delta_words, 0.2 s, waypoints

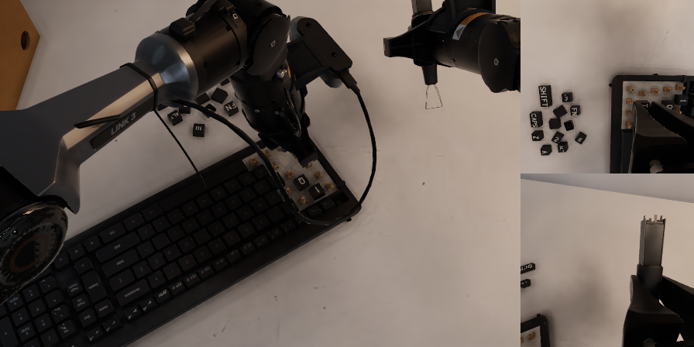R 188 571 478, -13 71 69, 98 0 18, 24. L 19 615 364, 18 98 10, 51 0 -86, 14. Camera 674, -1 89 45, 100 2 0

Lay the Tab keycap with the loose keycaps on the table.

R tipaway 0 close 24 L left 36 down 5 away 16 cw 1 tipleft 1 close 2
